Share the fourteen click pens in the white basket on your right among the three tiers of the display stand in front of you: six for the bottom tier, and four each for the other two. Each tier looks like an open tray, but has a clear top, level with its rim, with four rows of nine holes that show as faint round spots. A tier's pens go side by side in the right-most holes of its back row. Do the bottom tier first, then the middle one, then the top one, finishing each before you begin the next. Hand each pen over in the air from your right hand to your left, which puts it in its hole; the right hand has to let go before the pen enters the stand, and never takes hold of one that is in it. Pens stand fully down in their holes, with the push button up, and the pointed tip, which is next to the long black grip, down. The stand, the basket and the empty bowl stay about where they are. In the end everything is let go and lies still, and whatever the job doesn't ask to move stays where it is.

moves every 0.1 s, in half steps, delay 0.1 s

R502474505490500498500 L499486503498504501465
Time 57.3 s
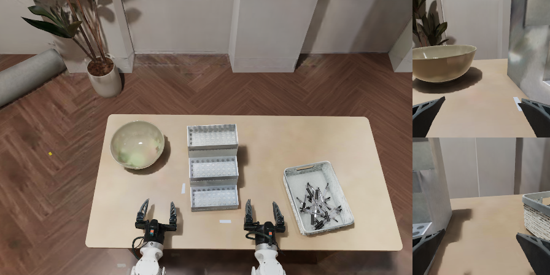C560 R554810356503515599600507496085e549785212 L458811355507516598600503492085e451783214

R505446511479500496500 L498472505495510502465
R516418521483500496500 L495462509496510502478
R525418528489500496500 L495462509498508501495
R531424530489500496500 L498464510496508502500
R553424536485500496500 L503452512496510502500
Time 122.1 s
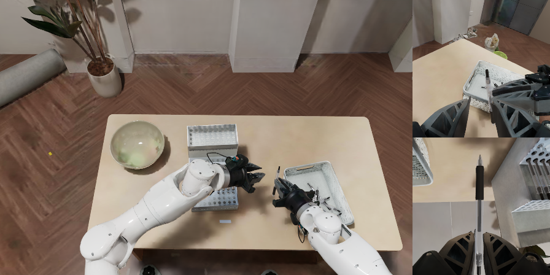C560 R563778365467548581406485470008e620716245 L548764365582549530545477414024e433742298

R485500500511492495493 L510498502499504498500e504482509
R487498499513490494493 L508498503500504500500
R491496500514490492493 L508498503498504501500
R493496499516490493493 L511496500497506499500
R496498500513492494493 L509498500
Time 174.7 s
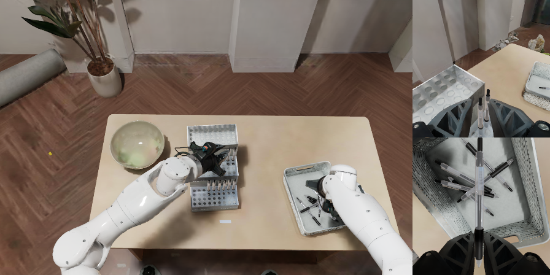C560 R608792360514594531403507524009e610703265 L518759384563548560568502427017e417737293

hold
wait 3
R500500500506544515492 L516496486497498497508
R500500500513588529492 L532490473495496493508
R501502497513600534492 L553486457494498492505
R500502496513602536492 L560488454494498492500
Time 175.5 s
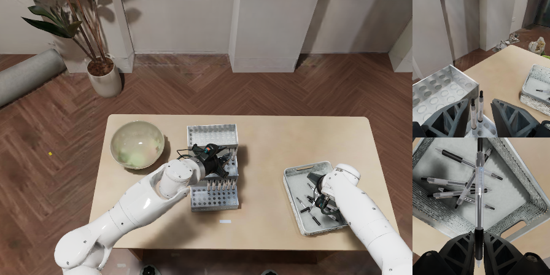C560 R607791361514594532422491562009e610703265 L521758381563548561570499429023e419738293

R501504497515602535492 L562490457494498492500
R501504497514600533492e507532497 L557494462492498492500
R488502497511562535492e514532483 L552496469492498492500
R474504496512526536492 L549496472494498492500
R475502498511514535492 L542496477494498492500
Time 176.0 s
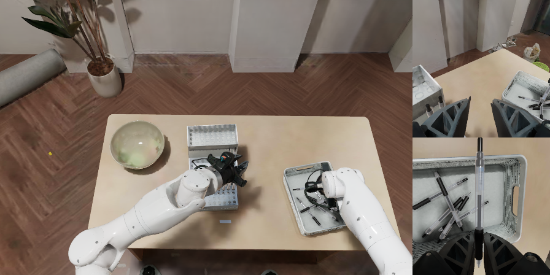C560 R605790362508594534492466594009e612708263 L534756372564548560572490432024e426743295

R470496500511514535492 L539498480494498492500
R463494501511514535492 L535498485494496492500
R459494501509514535492 L533500486492496492500
R454494500507512536492 L529500487492496492500
R451494502506512534492 L526500491494496492500
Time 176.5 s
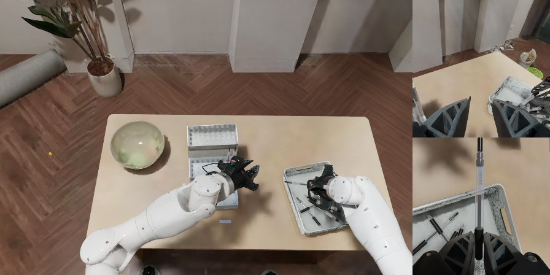C560 R595788362483588544516459590009e616712257 L542756368565547560574481435024e432747295

R449496503505510535492 L523502492494496492500
R449496503504510538492 L519502494492496492500
R451496502504510538492 L517502495492496492500
R451498502503510536492 L515500495494496492500
R448498501501508537492 L515502495492496492500
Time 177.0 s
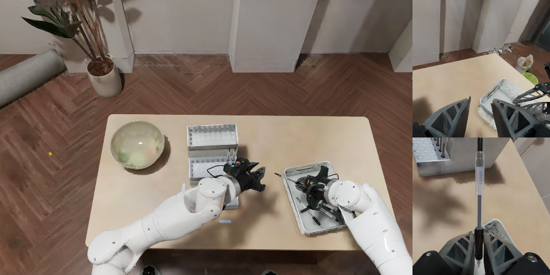C560 R581786364459576550538464585009e617715254 L547756366566546560575473439024e436749295

R448496501498506536492 L514502496492496492500
R474500501498504521492 L510500498496498495500
R477498502498504521492e498520501 L510502498496498495500
R469492503499504527492e498522501 L510500498496498495500
R473502499497502523492 L510502498496498495500
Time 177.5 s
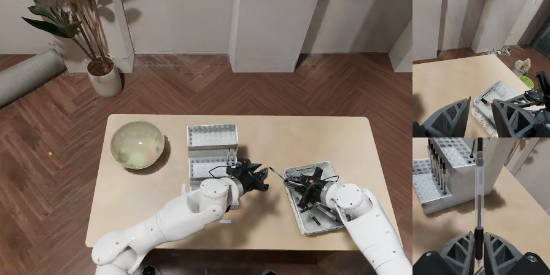C560 R571783365443563553551476583009e617718254 L549757365566546559575466443024e439751295

R479504498496502521492 L509500500496496495500
R481494502498502521492 L510502498496496495500
R485496500497502519492 L510500498496498495500
R487496501498502516492 L508502499
R491494500497500519492 L506500499496498495500
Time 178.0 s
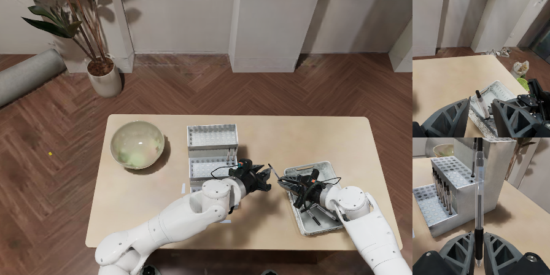C560 R566782365433552553556488582009e616721255 L551757365567546559575462445024e440752294

R493490499496500521492 L508500499496498495500
R495490502497502523492 L510500498496498495500
R496496500498500516492 L508500499
L504502500
hold
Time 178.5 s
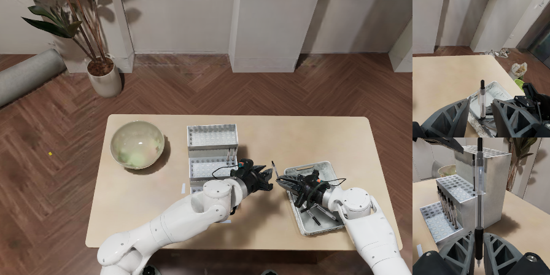C560 R564779365426542552557499582009e616723256 L552757364567546559574458447024e442753294

hold
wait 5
L516508511
L529516522502498499500
L532518523
L529516522
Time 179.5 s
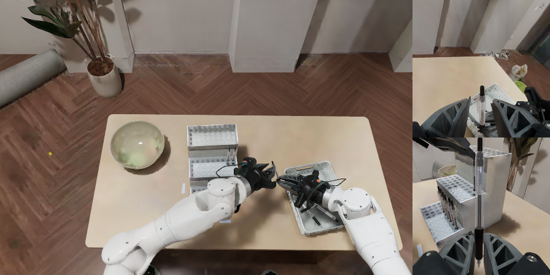C560 R564779365426542552557499582009e616723256 L556759367567545559574458448024e445752295

L521512519
L515508515
L508504508502500499476
L501498502502500499476
L497500499500500500489
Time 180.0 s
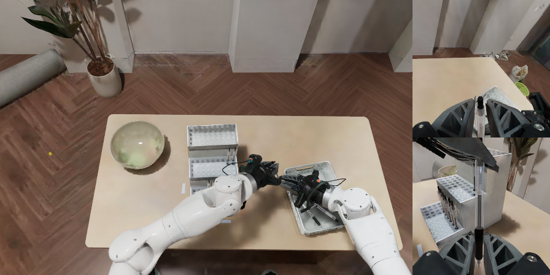C560 R564779365426542552557499582009e616723256 L560761371567544560574458448011e450751296

L497500499500500500491
R500500500500500500514 L499500498500500500491
R502498499500500500513 L499500498500500500491
R514492492500500500511
R524486485
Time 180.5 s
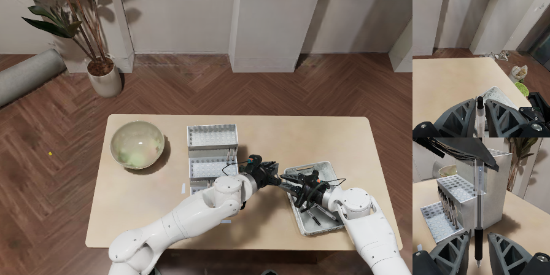C560 R564779365425542552557499582020e616723256 L560761371567544560574458448009e449751296

R547490477501498487500 L478498510502502504491
R562500473503494472500 L457494517505502507491
R550498480504496479500 L462492519506500504491
R548510485502496479500 L460488518506502504491
R556528482499494474500 L445486520505504507491
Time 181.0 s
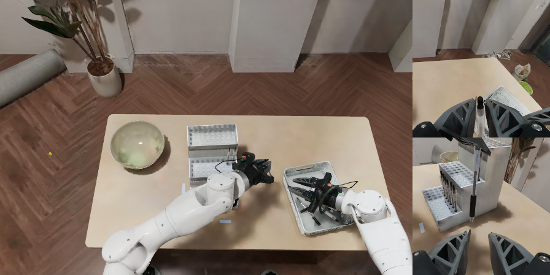C560 R575779360430552550553490584021e618720251 L554761373567545560575461446009e444751296

R553526487501494478500 L442486523504502505491
R552530488502492475500 L442484521506504504491e464498494
R555540487502490469500 L437484521508504508491e459496492
R550540489501486467500 L436486524508502508491
R542536492499486468500 L444488522508504508491
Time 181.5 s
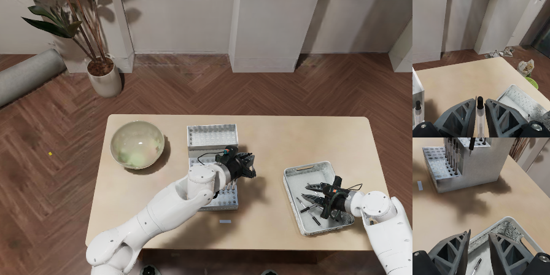C560 R589788356442567545542477588021e618719251 L539759378566546560575468442009e434749295

R533532496499484468500 L451488522508504508491
R529530496498482466500 L456488519508504509491
R523526498498482466500 L463492516508504509491
R519522498497482469500e494504516 L467494514508504508491
R514520498495482469500e493506518 L473498514508504508491
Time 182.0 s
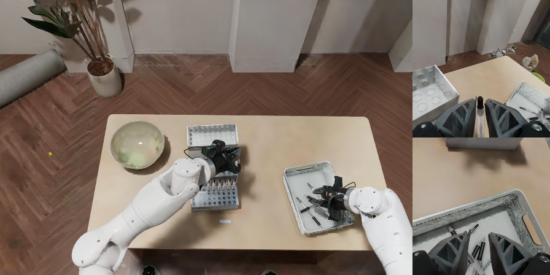C560 R598796354459584536519469593021e617718254 L528757382566546560574477436009e427745294

R510522498493480470500 L473498514508504509491
R505518498493478470500 L479498511508504509491
R507514501493478470500 L480498513506504508491
R504512500492478471540 L483500512506504508491
R504510500490478472540 L484498514508504509491
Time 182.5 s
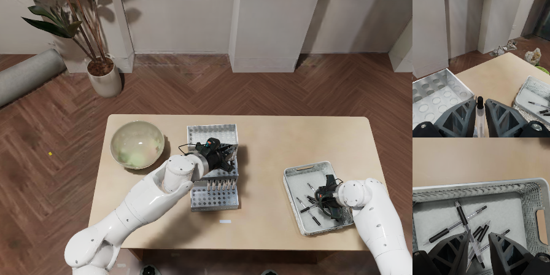C560 R601801353478594525494473596028e614718260 L523756385565547560572487432009e423741294

R505510502491478474536 L488500512508504509491
R505510502490478472517 L489500514508504508491
R504512500488478473506 L489500514508504508491
R501512502486476473500 L489500514506504508491
R503512501484476474500 L493502514506504508491
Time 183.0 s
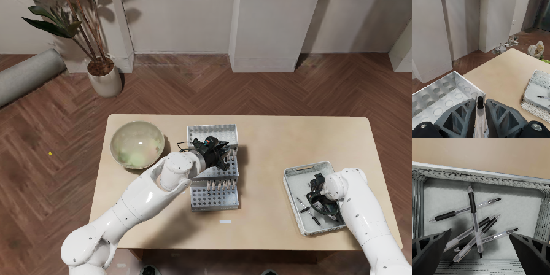C560 R603805353499599513470487594070e610717268 L520757387564548560570496429009e422738295

R501512502484476474500 L494502516508504509491
R500506504491486484500 L498502510505502507491
R497502503 L500498504
hold
hold
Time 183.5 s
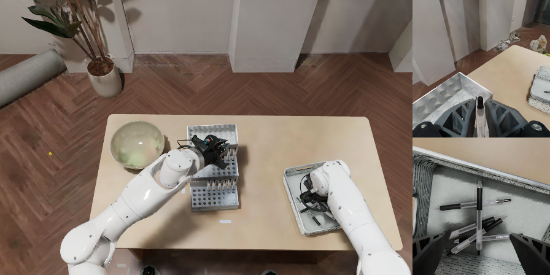C560 R603806353511599505457500590070e605717275 L519758389563548561569502427009e422736296

hold
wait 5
R503530501500500500460 L500506500
R507558501500500500460 L501512502501502497491
R507572497498500501466 L503518501
R505566498498502501485 L498524501
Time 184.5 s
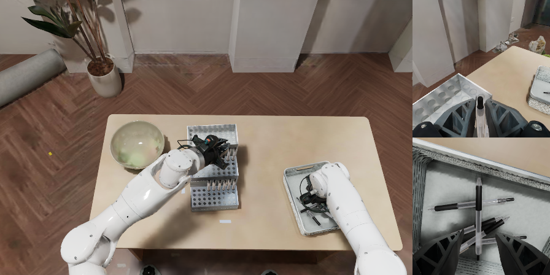C560 R605813354511599506457499590033e603719276 L520758390564547561568502427009e422737296

R503550497498502501494 L498524501
R501538497 L498524501
R500528500 L499530498
R499524498 L500534500
R499516498 L500536500
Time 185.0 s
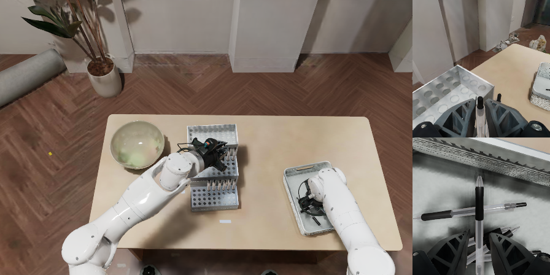C560 R606823354511599505458500591022e601724278 L519764390564547561568502427009e422739295

R499510498 L500534500
R498502501500498500478 L501526497
R497500499500498500478 L501518497
R498478501500500500491 L500510500500500500514
R499456503500500500492 L500506500500500500507
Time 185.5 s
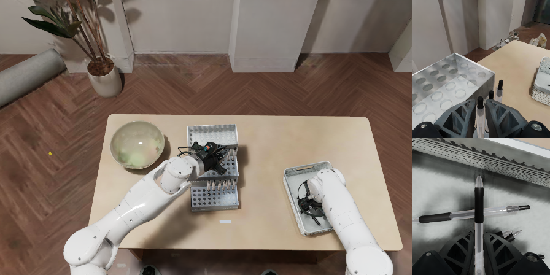C560 R606823354511599505457500590009e601724278 L519770390564548561568502427010e422740294

R500436509503502501492 L495496493500500500505
R499426512503502501492 L491488489
R499436512 L487486490
R500436511511498500492 L484482489
R502438505517498499492 L485478487
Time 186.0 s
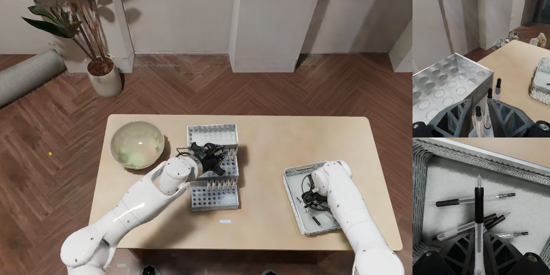C560 R606809355512599505457500591009e603718276 L518768388564548560568502427017e420740294

R506440504520498500492 L486478489
R504450505517498499492 L487482490
R503464503511500500492 L489486494
R508458499520498500492 L484472489
R520446496531498497492 L479456483e480498489
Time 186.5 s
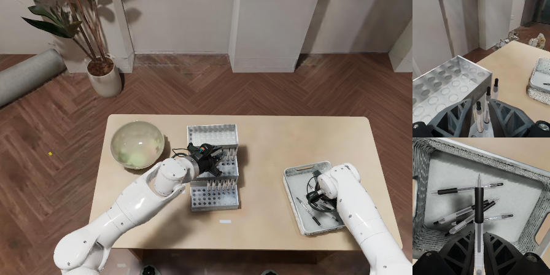C560 R607797355513597519455488589009e610714267 L515764385564548560568502427017e417739292

R516462493522500499492 L484464489e488502492
R505484496507500501492e511508475 L494488496
R498496501 L497504499
R497504497
R498504496
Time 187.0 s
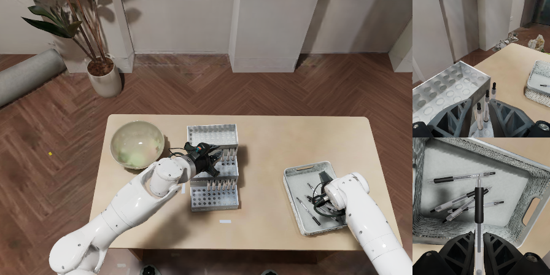C560 R610791355514594531455478587009e615714258 L513759383564548560568502427017e415739291

hold
hold
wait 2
R500500500494456485492 L520494485497500499507
R500500500487412471492 L540488472497502499507
R500500500486404469492 L563484459497506497505
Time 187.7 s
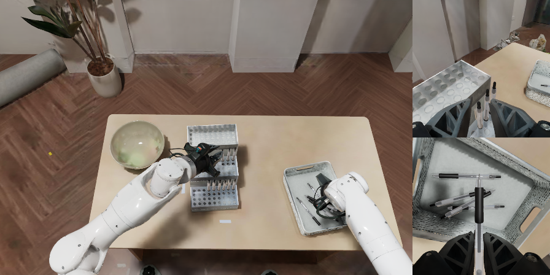C560 R610792355514594531434485574009e615714258 L514759382563548561569502427021e416740291

R500498500487408471492 L566486460497504497500
R502498499491440480492 L550490469
R488496503508468499492 L549494472497504497500
R471492508520474511492 L553496472497504497500
R467492504524476514492 L561494471497506497500
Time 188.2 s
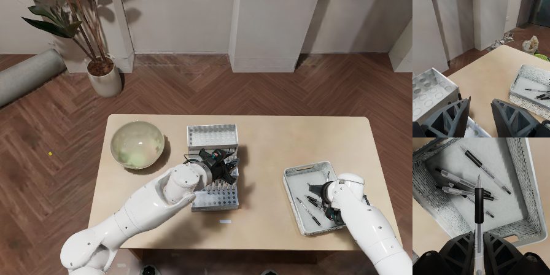C560 R607791356509593537403500524009e617713255 L527756375565549558567499426024e421742293

R461492506524476514492 L556496473497506497500e526492515
R453490508525474511492 L547498482497504497500e522488514
R448488510526476510492 L540500487497504499500
R441488511526476510492 L536500488
R441492511526476510492 L534500487497504499500
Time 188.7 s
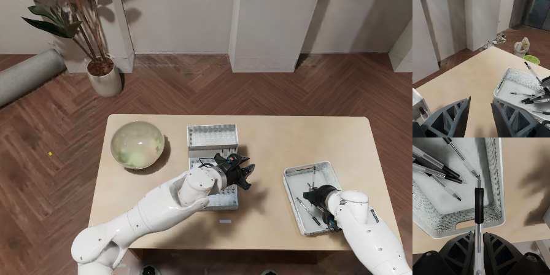C560 R595787360488581558401486499009e620715245 L539756370568549554564495423024e428741296

R441494511527476508492 L530502489497504497500
R440496509527478508492 L526502491495504498500
R439496510527478508492 L523502492495504498500e510486509
R439498510529478507492 L522502495497504497500e506482508
R439496510529480507492 L516500497497504499500
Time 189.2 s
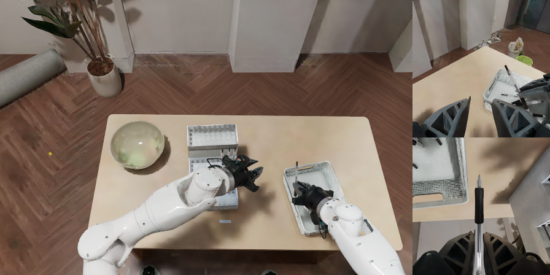C560 R579783364469560573405483474009e620717242 L545756367571549551562491422024e431741298

R436498508529480507492 L515502495
R440496509528480505492 L515500495497504499500
R450500507523484503492 L515502495
R463500505519490503492e495520513 L510502498497502499500
R469500505517490504492e496522511 L512502497497504499500
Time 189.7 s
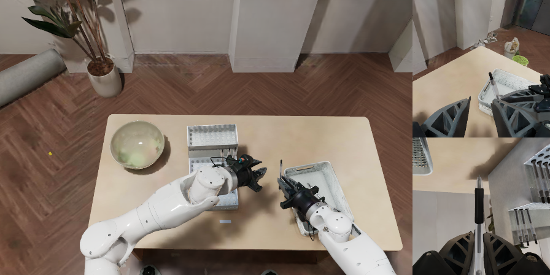C560 R565779367455538581411489455009e620719245 L548756367573549548560489420024e433739299

R477502502517490504492 L512502497
R481504502514492502492 L510500498
R484498503514494502492 L508500499499502498500e502488504
R489502500507496501492 L506500499e498486505
R493502499509494500492 L503502501
